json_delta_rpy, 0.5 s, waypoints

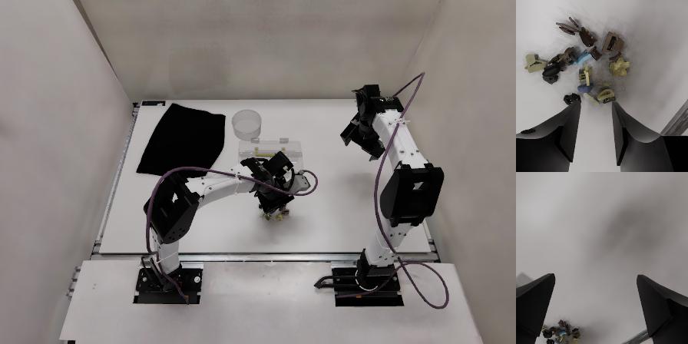R 388 -316 166, 29 -29 -91, -70 -71 1, 86. L 234 -15 62, 13 -34 -93, -94 -34 0, 35. Camera -183 23 954, 52 1 -85, 0 -100 -1

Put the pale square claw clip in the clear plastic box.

{"right": {"position": {"x": 0.5, "y": 0.0, "z": -0.6}, "rotation": {"roll": -0.3, "pitch": 0.2, "yaw": 0.2}}, "left": {"position": {"x": 10.0, "y": -8.0, "z": -26.0}, "rotation": {"roll": -0.4, "pitch": 0.2, "yaw": -0.4}}}
